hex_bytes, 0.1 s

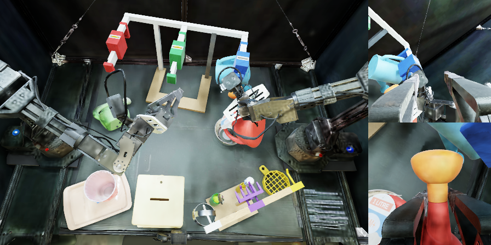R 223 688 442, 10 74 66, 78 -47 41, 22. L -13 473 321, 53 -12 84, 42 -82 -38, 31. Camera 840, 2 89 45, 100 -2 0

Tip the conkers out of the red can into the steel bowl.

8297C780677C78F766FFF80080080080080080079C
